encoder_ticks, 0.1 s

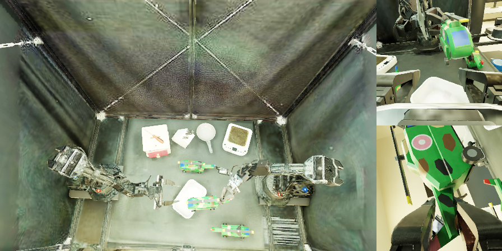R joints -13 -18 63 107 60 -37, -106 -150 211, -69 70 -19, 0 -26 -96, 22. L joints -19 -7 57 -30 -40 25, -72 51 190, -1 -97 -24, -99 4 -10, 62. Camera -216 -3 1244, 43 1 -90, 3 -100 0
1897,1846,2767,3266,2727,1627,22,1833,1968,2694,1712,1599,2328,62

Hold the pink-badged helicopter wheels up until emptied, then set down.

1897,1846,2767,3266,2727,1627,0,1803,2007,2680,1701,1529,2301,63
